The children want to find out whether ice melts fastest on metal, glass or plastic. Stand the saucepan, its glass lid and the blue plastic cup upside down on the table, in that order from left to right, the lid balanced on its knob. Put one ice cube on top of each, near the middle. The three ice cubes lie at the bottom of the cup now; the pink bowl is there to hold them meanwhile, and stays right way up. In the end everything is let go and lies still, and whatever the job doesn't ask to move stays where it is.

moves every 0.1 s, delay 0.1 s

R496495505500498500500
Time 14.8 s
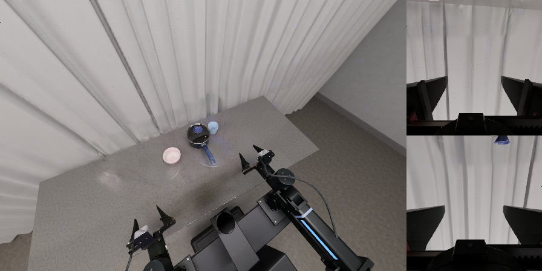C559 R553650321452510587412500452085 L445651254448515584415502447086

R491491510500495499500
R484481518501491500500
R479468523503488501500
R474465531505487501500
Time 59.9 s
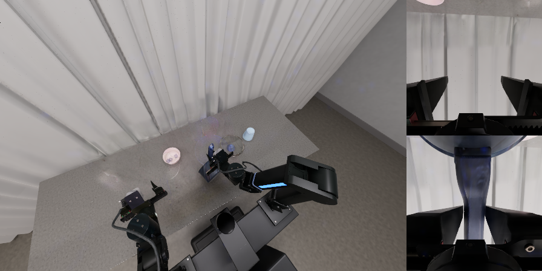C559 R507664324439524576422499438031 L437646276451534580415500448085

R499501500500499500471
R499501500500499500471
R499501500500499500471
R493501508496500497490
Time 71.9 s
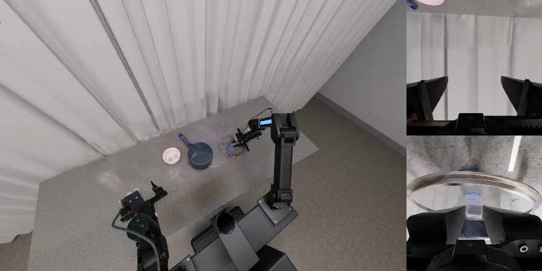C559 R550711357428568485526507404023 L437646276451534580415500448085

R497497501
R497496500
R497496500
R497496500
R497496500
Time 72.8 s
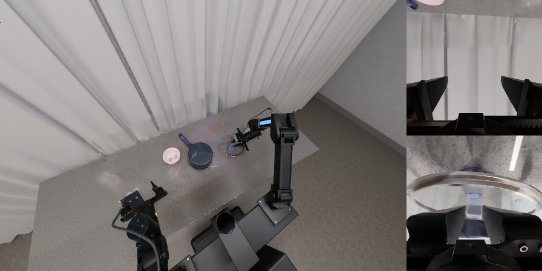C559 R550711357427567486526508404023 L437646276451534580415500448085

hold
R500499500500500500514
R500500500500500500513
R500500500500500500510
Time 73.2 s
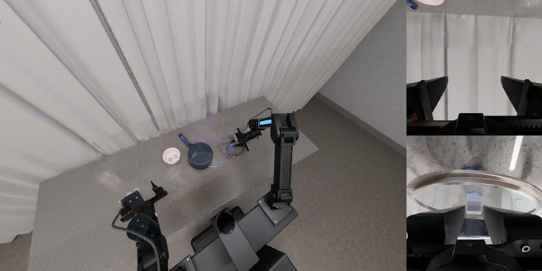C559 R550710357427567486526508404030 L437646276451534580415500448085

hold
hold
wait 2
R499488500
R498476500
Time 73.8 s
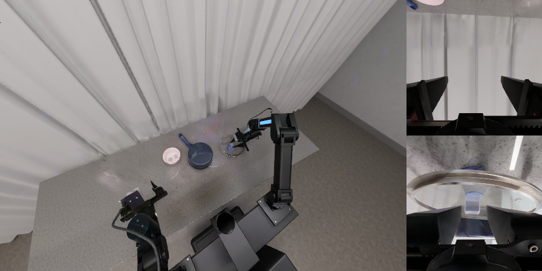C559 R550710357427567486526508404035 L437646276451534580415500448085

R483469499499502498500
R468469497498504497500
R445477497497506494500
R433485499496509492500
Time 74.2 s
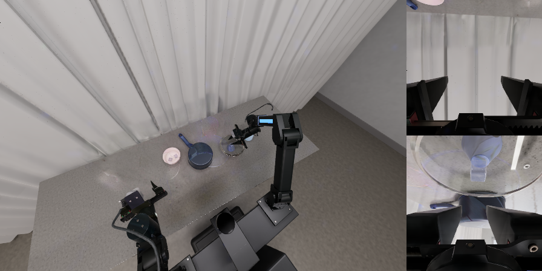C559 R541698357428568487525508403035 L437646276451534580415500448085

R427492500495511491500
R427493501496512491500
R428495501497513491500
R426495502498513492500
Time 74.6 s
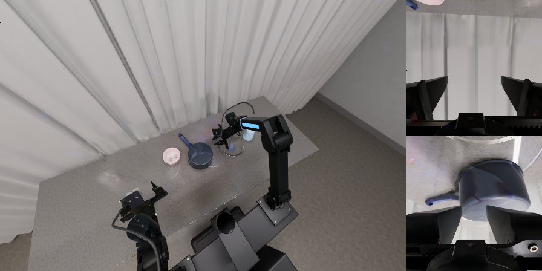C559 R513694353434574488517500402035 L437646276451534580415500448085

R425499499497513492500
R427504496496513492500
R427507494497512492500
R428508493497512492500
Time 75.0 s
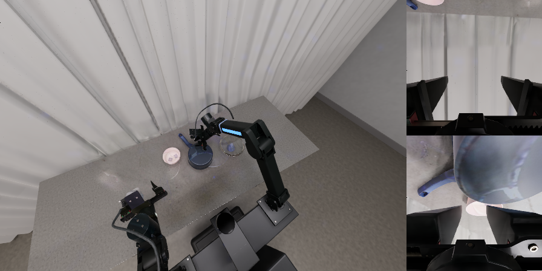C559 R483693351440580493506495400035 L437646276451534580415500448085

R433510492497512492496
R438510492497511493500
R456509495498509494500
R472508498499507495500
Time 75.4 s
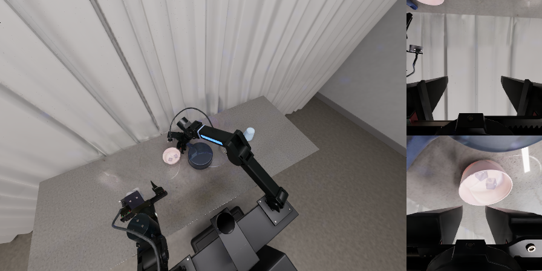C559 R456695346446584495496491400032 L437646276451534580415500448085

R489506504500505497500
R498505505501504498500
R500504506501503499500
R499503507
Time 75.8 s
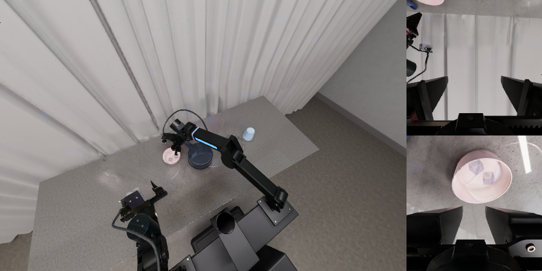C559 R452696344448586495492489401032 L437646276451534580415500448085

R499503506
R499503506
R499502506
R499501504
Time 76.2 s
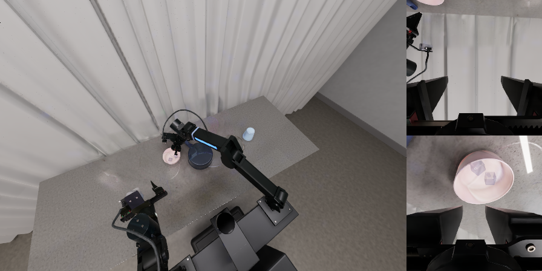C559 R452697345449586496490490401032 L437646276451534580415500448085

R499500502
hold
hold
hold
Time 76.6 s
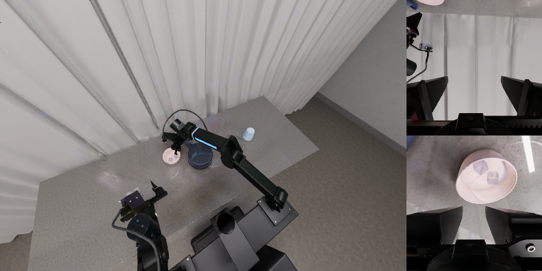C559 R452697346448586497490491401032 L437646276451534580415500448085

hold
R496508494
R492517488
R488528480500500499500
R484535473
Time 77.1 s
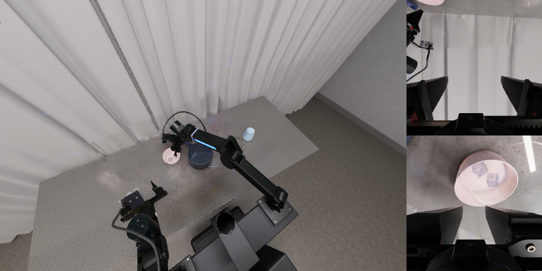C559 R450700344448586498489491401032 L437646276451534580415500448085

R485535476499499499500
R487532482
R491525492
R492520499
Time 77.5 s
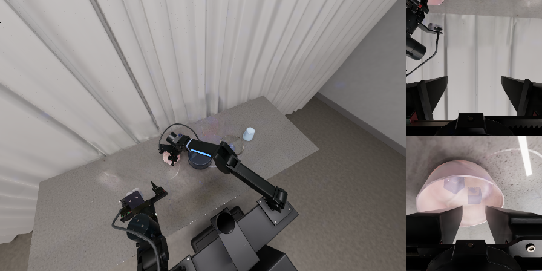C559 R445714335450587496491490401032 L437646276451534580415500448085

R494514500
R496512499
R497506499500500500493
R498502500500500500493
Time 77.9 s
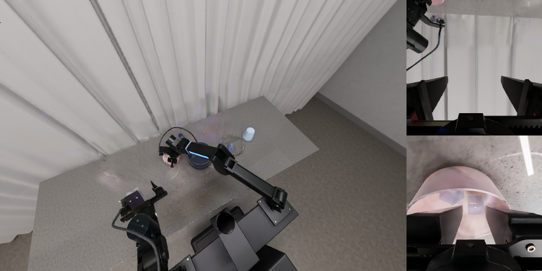C559 R443719335449586496490490401031 L437646276451534580415500448085

R500501499500500499486
R501501499500500499486
R501501499500500499487
R501501499500500499493
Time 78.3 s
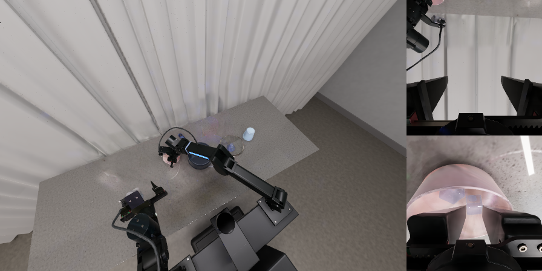C559 R443719335449586497490491401022 L437646276451534580415500448085

R501501499500500499493
R501501499500500500493
hold
hold
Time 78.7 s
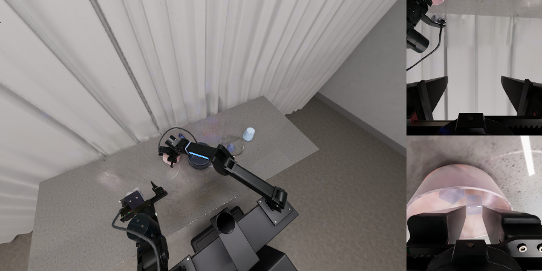C559 R443719335450586497490491401022 L437646276451534580415500448085

hold
hold
R501490502 L500504507495503501500
R501479504 L500507514491506503500
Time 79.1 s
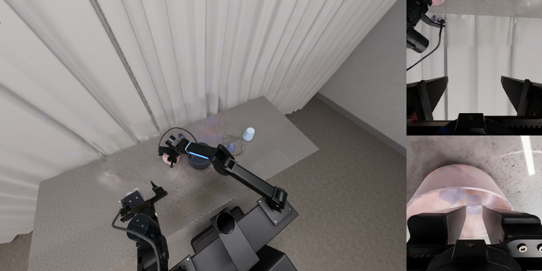C559 R443719335450586497490491401022 L437646277451535580415499448085

R506459505 L501511522486511504491
R508440508 L502513528483514506490
R517438511501501502490 L503516530481516506488
R528449512 L503518530481516506493
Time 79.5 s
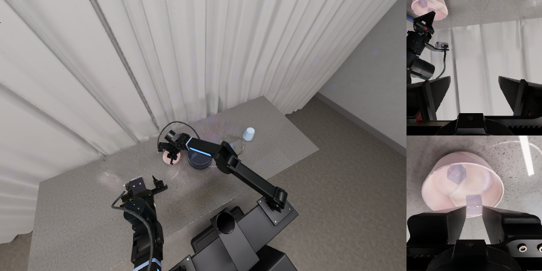C559 R446705336450587497489491401022 L436649286459546579409487461076

R546468516500502500490 L503520529481517506490
R557476520501504500490 L504521529482518505493
R562480525502505502490 L504523529482518505489
R563481527503504503490 L505524529483519504492
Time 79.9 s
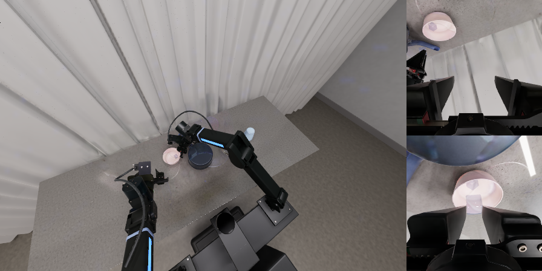C559 R465694342453588499484490402022 L436656298471561574405474484063

R564484527503504503490 L506526528483520503489
R566487526504504503490 L506527527484521503493
R567489526504504503490 L507530526484521502490
R568491526504504502490 L508531525485522501493
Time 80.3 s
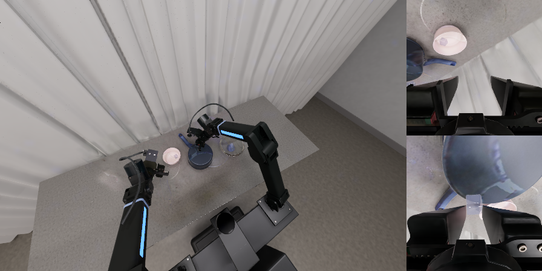C559 R492691351453588504476492403022 L437664309485574566406470513050

R569494527503504502490 L509533524485522500489
R569495526503504502490 L510533523486523500492
R569496525503504502490 L511535521486523499500
R568495524503503502490 L512536519487523497500
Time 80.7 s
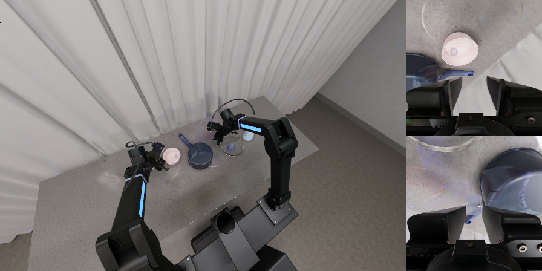C559 R521690361454588510467494406022 L438675320500584554413473542038

R568495523503502502490 L513537517488523496500
R568496522502502501490 L514538515488523495500
R568496521502502501490 L516539513489523495500
R566496522502501501490 L517539511489523494500
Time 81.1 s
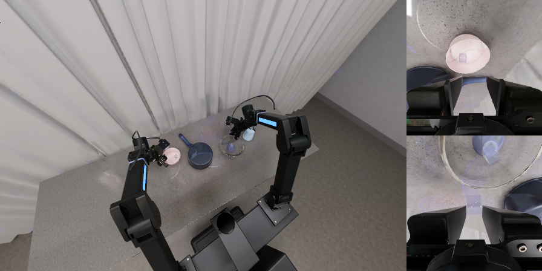C559 R548690370454588516461496408022 L441687329515590541428481567038

R566496521502501502490 L515532506491519494500
R566496521502501502490 L513526501492515494500
R558501518501501502490 L510515498495509495500
R549505515501500501490 L508509495496504496500
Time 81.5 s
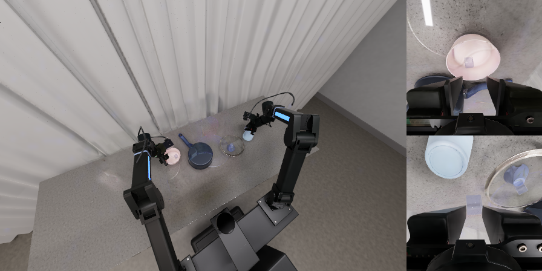C559 R575690380455587520456498410022 L443696334526592530443490581038

R524512508 L507505495497502497500
R506517502 L506505496498501497500
R497513501501499502490 L506507495498501497500
R496506502502499502490 L506507495498501497500
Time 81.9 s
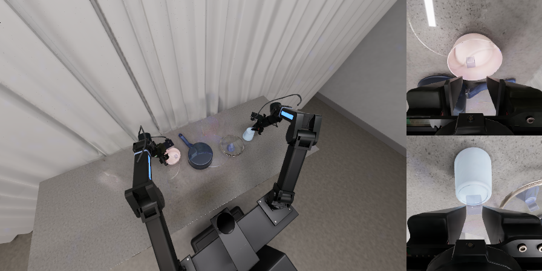C559 R585697382456588519455497410022 L444696333527592528444491582038

R497500502502499502490 L504505497
R498498502 L502503498
R498498501 L502502498
R498497501
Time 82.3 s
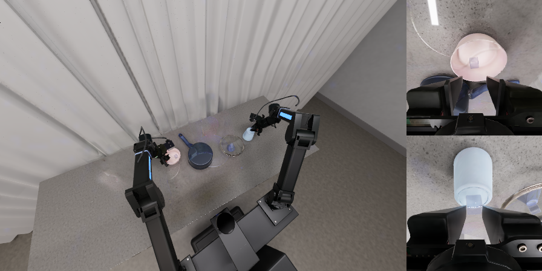C559 R585698382456588520456498410022 L445697333529592527445493583038

R498496501
R498496501
R499497501
R499497501
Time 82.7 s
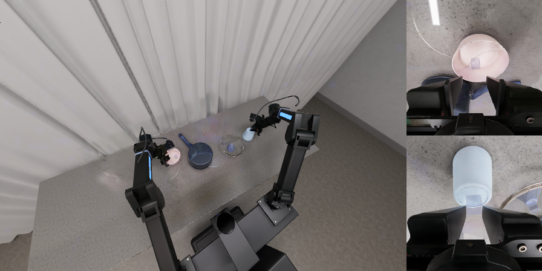C559 R584698382455587520457498410022 L445698332530592526445494583038

R500498501
hold
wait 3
R500499500500500500515 L504507505
R500499500500500500515 L509514508500499500500
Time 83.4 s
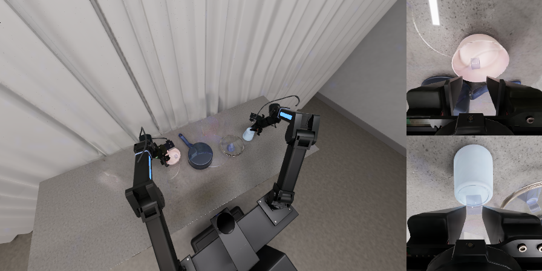C559 R584698383454587520457498410023 L445698332529592527445494583038

R500488499500500501511 L515526513499497499500
R501476497 L518534515498496499500
R505461488502500504500 L514534512498497500500
R509455479503500506500 L509529509498497500500
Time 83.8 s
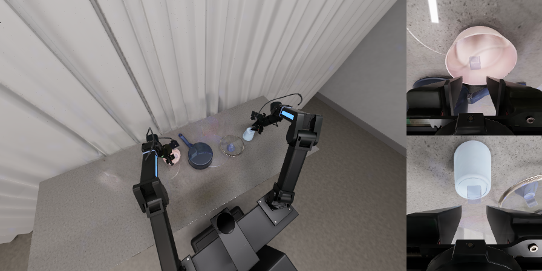C559 R584691382453586521457498410035 L451706337530591527443495582038

R514454465503500510508 L502524506
R516456457503500513508 L500523503
R513465462503500512507 L499519502
R509473470503499509500 L499515502
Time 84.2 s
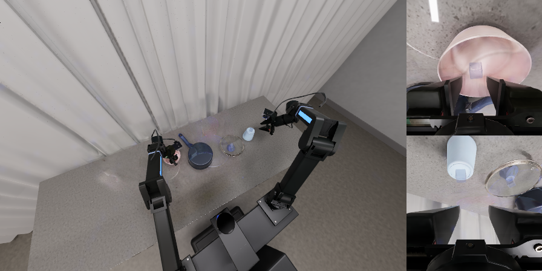C559 R591673370444578527455498411043 L454714339530592526442496581038

R502487483501498505500 L499509501500499501493
R498496492 L498506500500499501493
R498501497 L498505499499499501486
R498502498 L498502500499499501486
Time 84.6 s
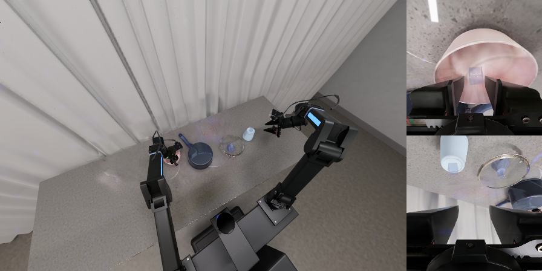C559 R592668365439574528456498410045 L454717340530591527442495581030

R498502499 L498502500499499501486
R498502499 L498504498499499501487
R499501499 L499505498499500501493
L499504499499500501493
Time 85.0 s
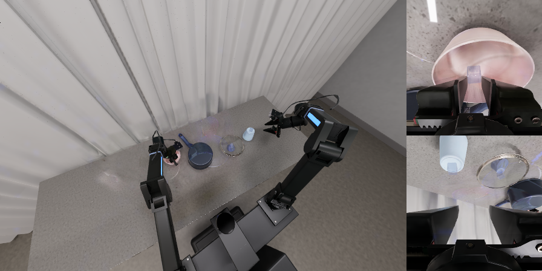C559 R592668365439574527457498410045 L454716340530592527442495581021

L499503499499500501493
L499503498
L499503498
L499503498
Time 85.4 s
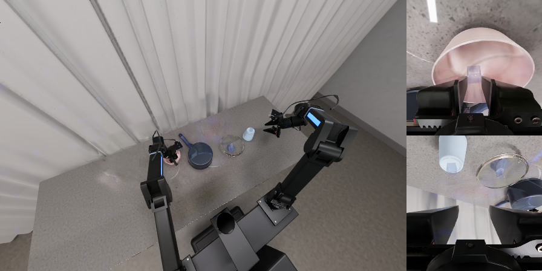C559 R592668365438574527457497410045 L454716340530592527442495581021

L499502499
L500502499
L500502499
L500502499
L500502499
L500502499
L500502499
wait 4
L500490499
L500480499
L503459499
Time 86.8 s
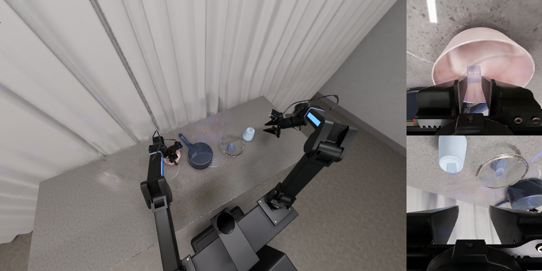C559 R592668365438574527457497410045 L454716340528592526442495581021

L507439501503500498490
L521427506505500497490
L533430506504500496490
L549446502501500496490
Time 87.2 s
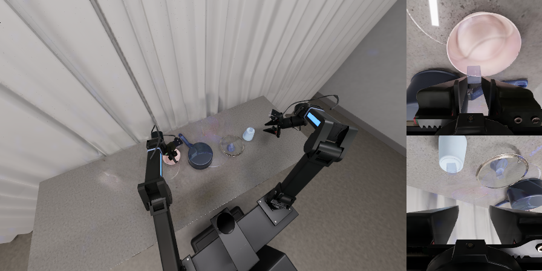C559 R592668365438574527457497410045 L457700339526593525442495581021

L557456500500500496490
L564470502501499496490
L567481502502499495490
L565490503502499495490
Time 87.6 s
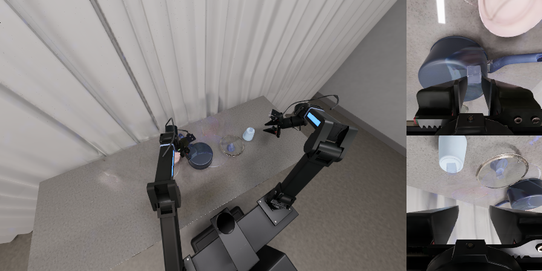C559 R592668365438574527457497410045 L478691337528594521443499582021

L561492505503498496490
L537497507504498496490
L516502508504498496490
L500499508504498496490
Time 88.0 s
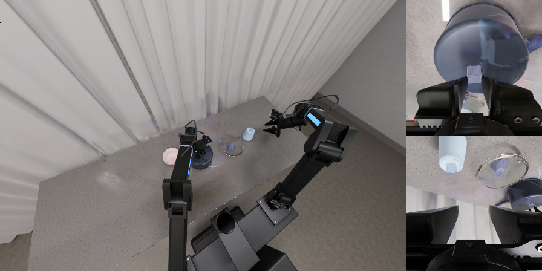C559 R592668365438574527457497410045 L497694336529594519443500582021

L497497508504498497490
L497497506503499499490
L497497506503499500490
L496497505
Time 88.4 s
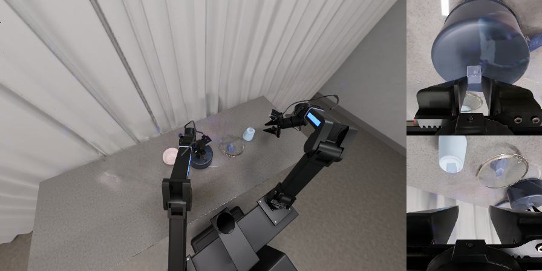C559 R592668365438574527457497410045 L498695337532592522443501582021

L497497505
L496497504
L496497504
L497497503
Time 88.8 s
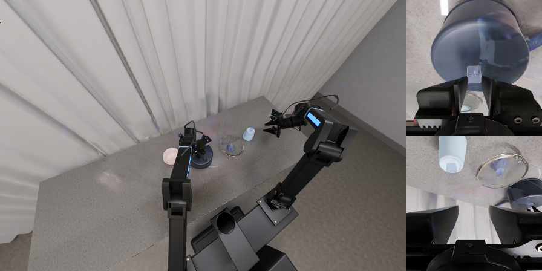C559 R592668365438574527457497410045 L498695337532592522443500582021

L498497503
L499497502
L499497501
L500497501
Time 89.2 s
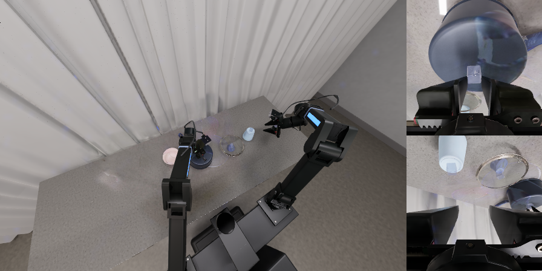C559 R592668365438574527457497410045 L497695338531592523442499582021

L501498500
L501498500
L501498500
L501498500
hold
L500499500500500499516
L500499500500500500516
L501498500500500499512
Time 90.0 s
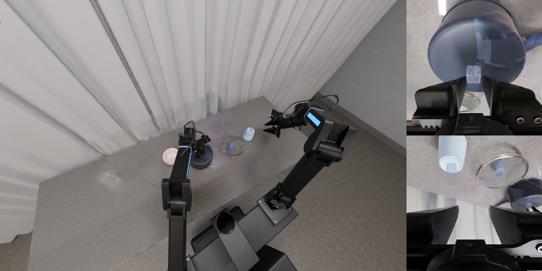C559 R592668365438574527457497410045 L496695338530592524442499581029

L504498500
L505498500
L505498500
L504499500
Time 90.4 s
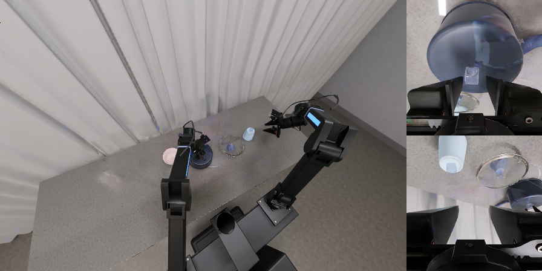C559 R592668365438574527457497410045 L496695338530592523441499581036

L501489499
L499479498
L492467491502500497500
L485461485504500495500
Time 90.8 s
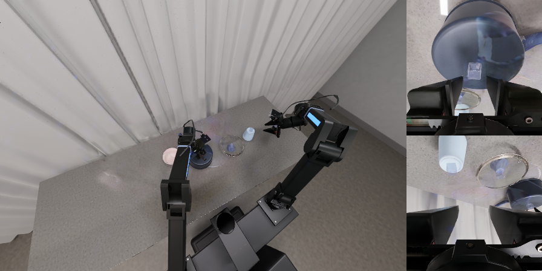C559 R592668365438574527457497410045 L497690336532592523442500581036

L476462475506500493505
L470466470508501492505
L468467468509501490506
L469466468510502490500
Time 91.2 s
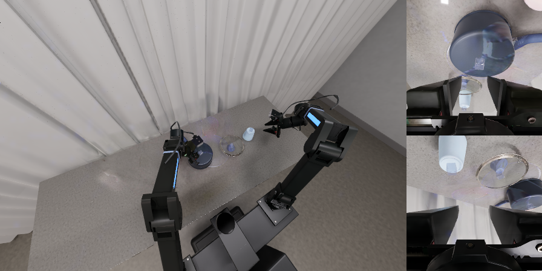C559 R592668365438574527457497410045 L487677326540587529441501580041

L476472473509502492500
L482478479507502494500
L493489489504502496500
L497496496
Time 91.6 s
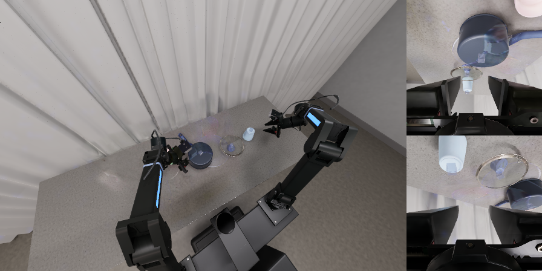C559 R592668365438574527457497410045 L478667317548580536441499581043

hold
hold
hold
hold
hold
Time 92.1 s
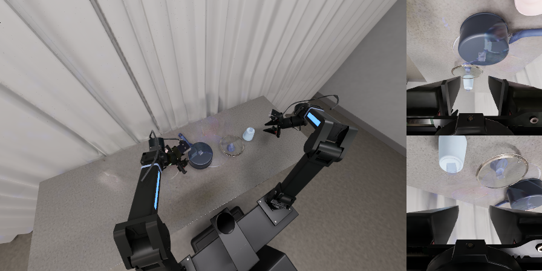C559 R592668365438574527457497410045 L478667316550579537442499581043

hold
hold
hold
hold
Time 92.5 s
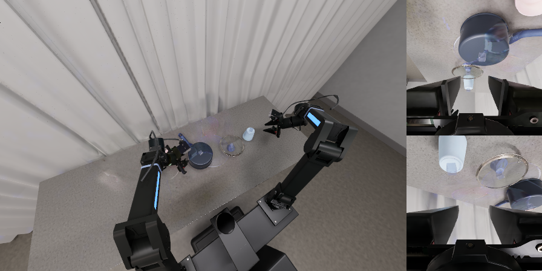C559 R592668365438574527457497410045 L478667316550579537442499581043

hold
hold
hold
hold
